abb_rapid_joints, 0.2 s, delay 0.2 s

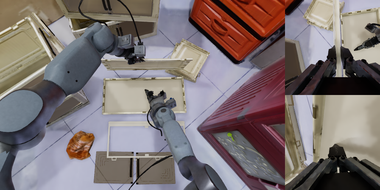R joints -27 87 -25 23 124 -7 0, 639 -21 14, 64 38 -67, -58 -33 -75, 0. L joints -11 -85 77 -19 -45 0 52, 717 -2 255, 21 -51 -84, -98 -10 -18, 10. Camera 323 -36 1016, 27 3 -96, 9 -100 0
T_ROB_R: MoveAbsJ [-27.5,87.1,-25.4,22.8,123.5,-6.6,0.1], vmax, fine, tool0;
T_ROB_R: g_MoveTo 0.0;
T_ROB_L: MoveAbsJ [-11.4,-84.8,76.7,-19.5,-45.1,0.2,52.0], vmax, fine, tool0;
T_ROB_L: g_MoveTo 10.0;

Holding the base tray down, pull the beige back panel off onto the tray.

T_ROB_R: MoveAbsJ [-28.3,86.8,-25.8,21.9,123.3,-6.8,1.2], vmax, fine, tool0;
T_ROB_R: g_MoveTo 0.1;
T_ROB_L: MoveAbsJ [-11.6,-84.9,76.6,-19.2,-45.2,0.1,52.1], vmax, fine, tool0;
T_ROB_L: g_MoveTo 0.0;
